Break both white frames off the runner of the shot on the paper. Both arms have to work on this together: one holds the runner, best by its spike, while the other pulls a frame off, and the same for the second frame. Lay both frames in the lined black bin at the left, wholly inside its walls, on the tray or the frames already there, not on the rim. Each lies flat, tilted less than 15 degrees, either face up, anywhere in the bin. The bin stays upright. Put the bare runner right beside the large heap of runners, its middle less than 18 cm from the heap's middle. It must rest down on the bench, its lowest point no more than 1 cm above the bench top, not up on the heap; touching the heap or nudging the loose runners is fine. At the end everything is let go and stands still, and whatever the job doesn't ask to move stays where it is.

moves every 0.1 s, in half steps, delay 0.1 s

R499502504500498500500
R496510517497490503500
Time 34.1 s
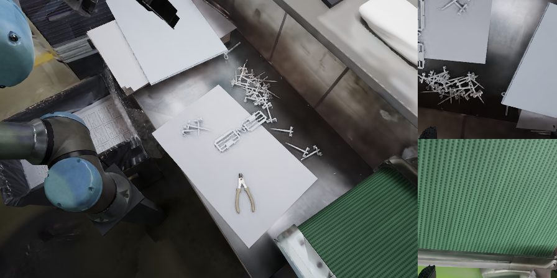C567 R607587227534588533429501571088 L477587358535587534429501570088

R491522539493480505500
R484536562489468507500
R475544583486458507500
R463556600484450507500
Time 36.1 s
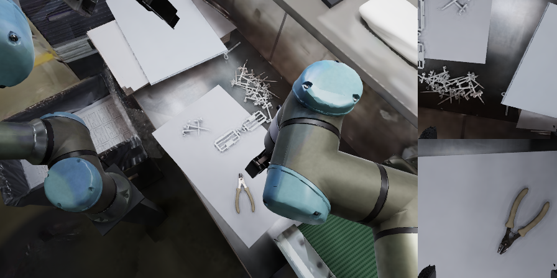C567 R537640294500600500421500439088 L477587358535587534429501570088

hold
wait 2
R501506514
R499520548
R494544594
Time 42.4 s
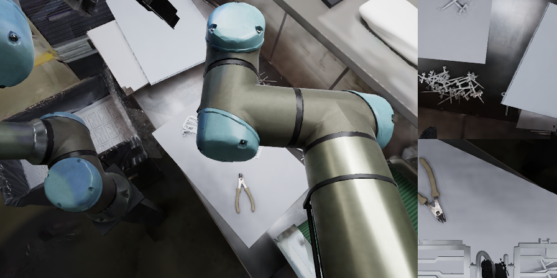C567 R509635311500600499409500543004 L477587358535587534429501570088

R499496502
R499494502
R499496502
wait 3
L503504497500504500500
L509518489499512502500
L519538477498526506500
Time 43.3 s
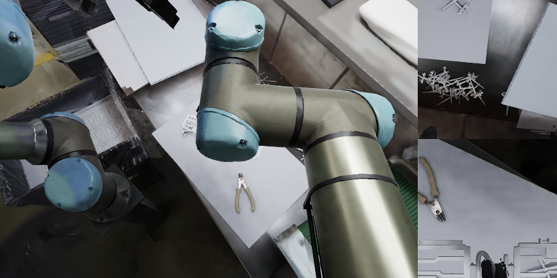C567 R509634311500600500409500542004 L477587357535588533430501571088

L527558465496538507500
L534574453498550509500
L538586443498560506500
L538594433498568506500
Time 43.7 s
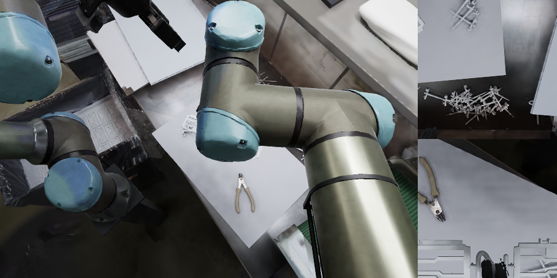C567 R509634312500600500409500542004 L483600349539590521453499588088

L535596427497572503500
L529596422497572500500
L526590420498572496500
L520584420498570493500
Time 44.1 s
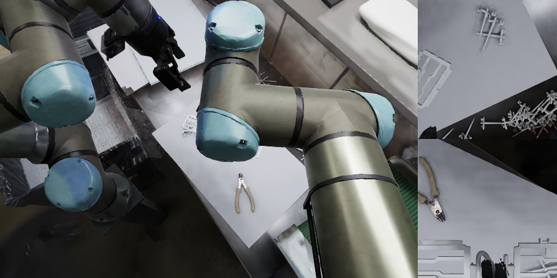C567 R509634312500600500409500542004 L488617336543590501497501600088

L513576425499564492500
L507566433499556492500
L504552443499546492500
L502536457499536492500
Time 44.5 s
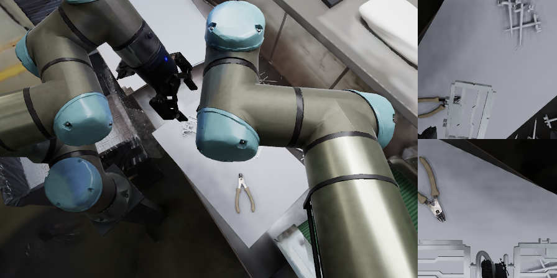C567 R509634312500600500409500542004 L490629323545588484533501594088

L502524473500522494500
L500510487500510497500
L500504497
hold
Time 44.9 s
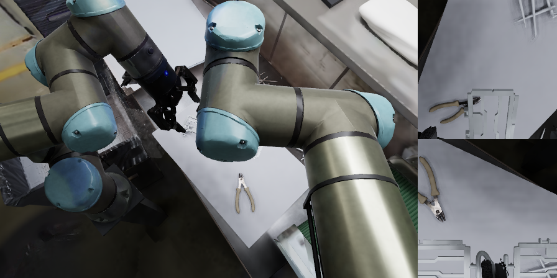C567 R509634312500600500409500542004 L490632320545587479542500591088

hold
hold
hold
L504508498500500500477
L508518496500500500477
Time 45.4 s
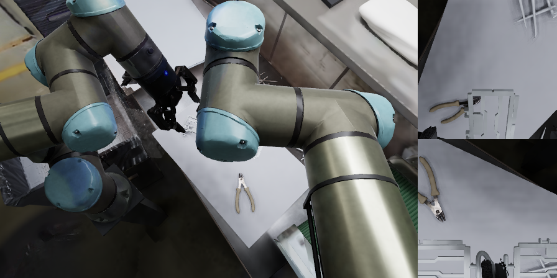C567 R509634312500600500409500542004 L490632320545587479542500591087

L511524493500500500478
L511526493500500500493
L511524493
L512526495
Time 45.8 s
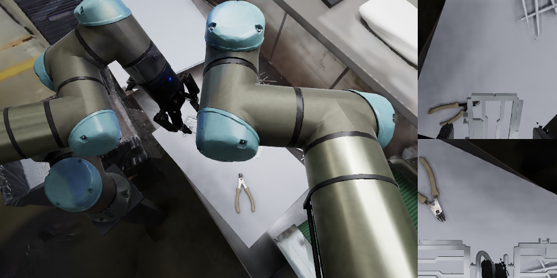C567 R509634312500600500409500542004 L492636319546586479542500591065

L511522493
L509520495
L505512497
L504510498
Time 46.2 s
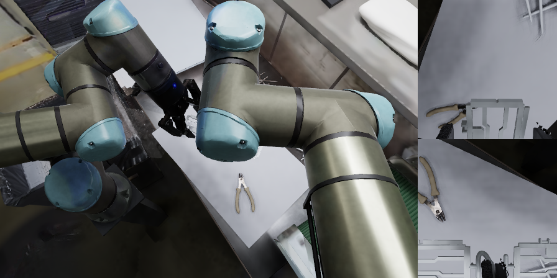C567 R509634312500600500409500542004 L494640318546586479542500591065

L503504500500502500460
L501502498500502500460
L500500500500502500460
L500498500500500500460
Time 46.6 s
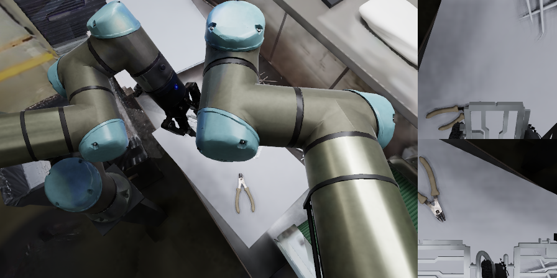C567 R509634312500600500409500542004 L494641318545586478543500590048

L500500500500500500460
L500500500500500500460
L500500500500500500460
hold
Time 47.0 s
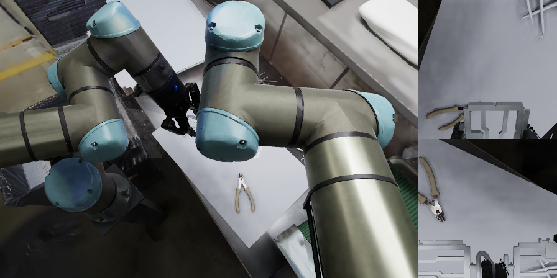C567 R509634311500600500409500542004 L494640318545587478543500590046

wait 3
L496500502
L493500505
L489500507
L488500505
L484500507
L481500507
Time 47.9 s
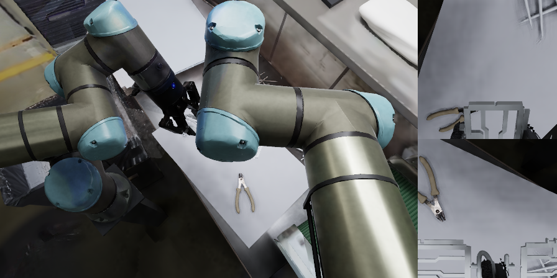C567 R509634312500600500409500542004 L492640319545586479543500590046

L486500507
L475470511
L465440517
L469444516
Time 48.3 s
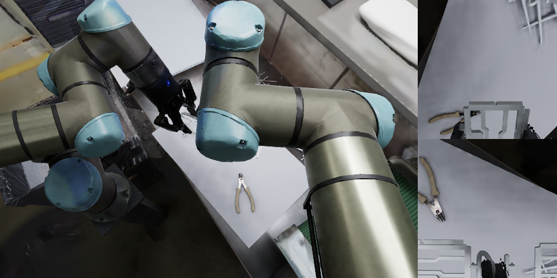C567 R509634312500600500409500542004 L488636321545587478543500590046

L486476507
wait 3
L499502504500498500490
L496506517500494500490
L488514539502488501490
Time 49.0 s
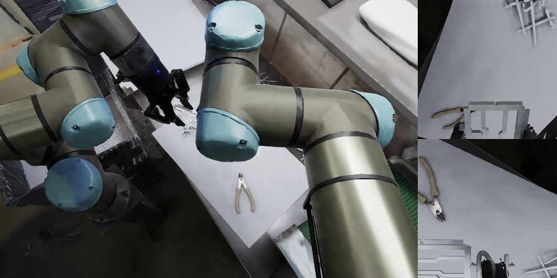C567 R509634312500600500409500542004 L486633322546586479542500591046

L480524561502484501490
L469532584502478501490
L456538599499474502490
L439544610499468502490
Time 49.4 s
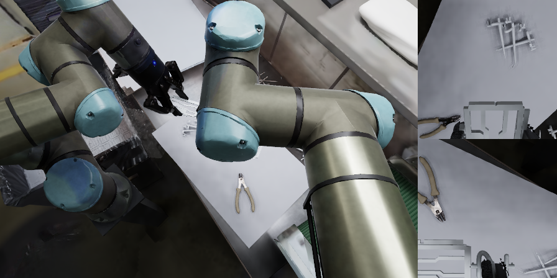C567 R509634312500600500409500542004 L481638336547587486530499595046

L421552619499466502490
L402558624502462501490
L380566621500460503490
L358568613500458500490
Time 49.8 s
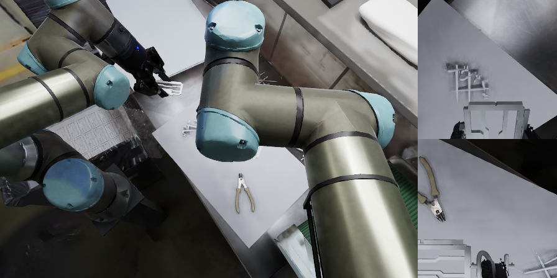C567 R509634312500600500409500542004 L465648357549587497508499600046

L339574602500458500490
L324576585500456500490
L315578564499456502490
L311578545498456499490
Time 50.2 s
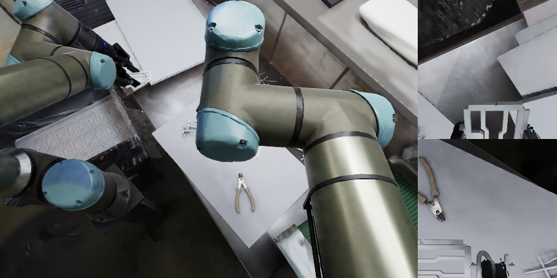C567 R509634312500600500409500542004 L434661374547587510480500598046

L310578524498460499490
L316576502500460497490
L327572485500462500490
L343568473501464498490
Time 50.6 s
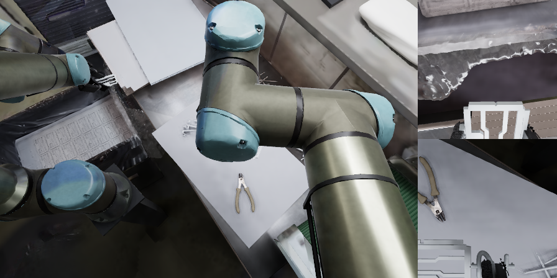C567 R509634312500600500409500542004 L401674376545587522456500590046

L362562462500470500490
L381554458501474498490
L407542461500480500490
L433532468500484500490
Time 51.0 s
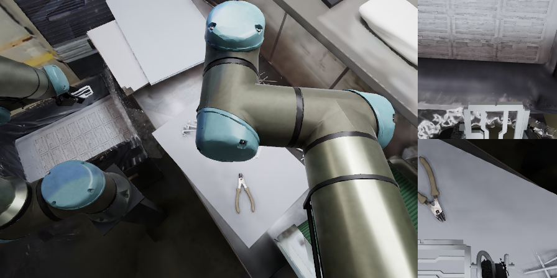C567 R509634312500600500409500542004 L379684369540587529442500581046

L460520479498490499490
L482510490
L496502499
L500500500
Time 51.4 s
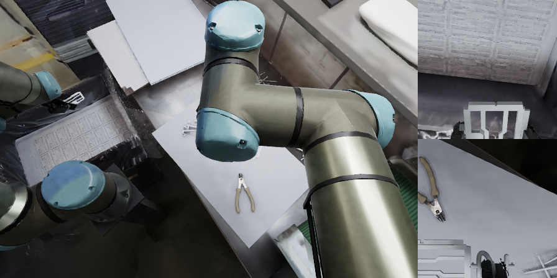C567 R509634312500600500409500542004 L374687367539587531438500579046

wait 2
R500500500500478500496
R500500500500456500496
R500500500500416500496
R500500500500392500496
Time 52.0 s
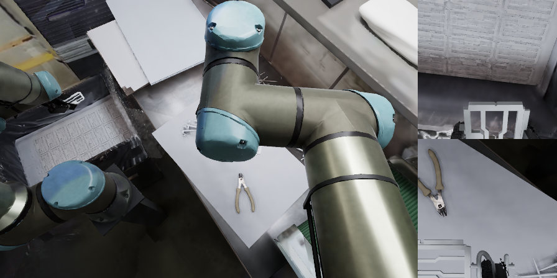C567 R509634312500600500402500520004 L374687367539587531438500579046

R500498500500374500496
R500498500500376500496
R500498500502376501496
R500498500502376501496
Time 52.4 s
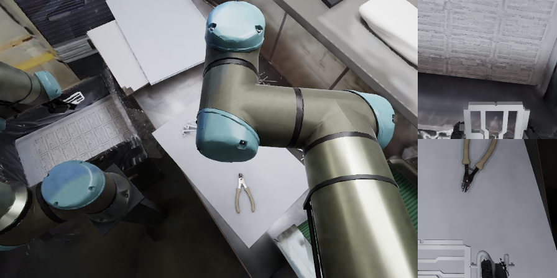C567 R509634312500600499412500453004 L374687367539587531438500579046

R501498498502376501496
R500498500500376500496
R500498500500376500496
R498498499500374500496
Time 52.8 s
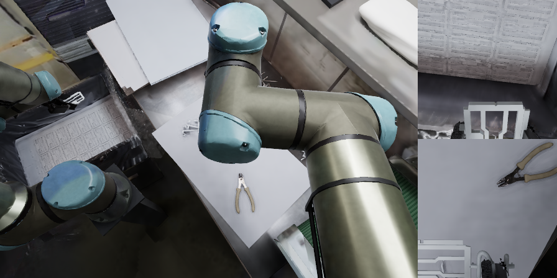C567 R509634312500600500480500402004 L374687367539587531438500579046

R498498499500376500496
R498498499500376500496
R500498500500376500496
R499500502502374501496
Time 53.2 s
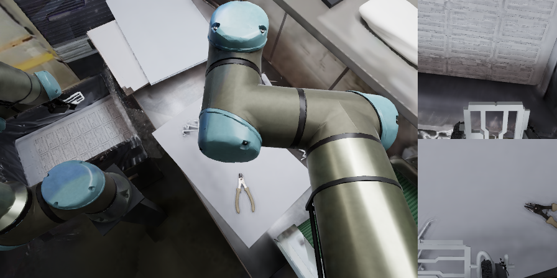C567 R509634311500600499555500417004 L374687367539587531438500579046

R499500502502398501496
R500500500500420500496
R500500500500460500496
R500500500500482500496
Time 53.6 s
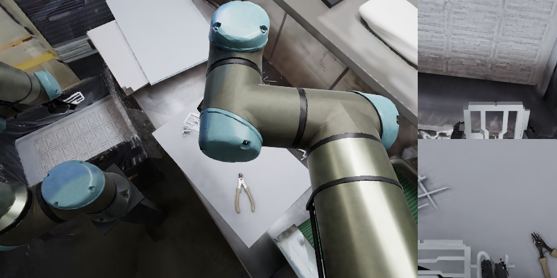C567 R509634311500600499591500458004 L374687367539587531438500579046

hold
hold
hold
L497508503
L494532510
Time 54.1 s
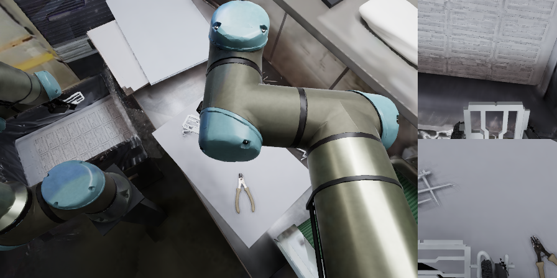C567 R509634311499600500591500458004 L374687367540587531438500579046

L489564519
L485598524
L485626524
L489646517
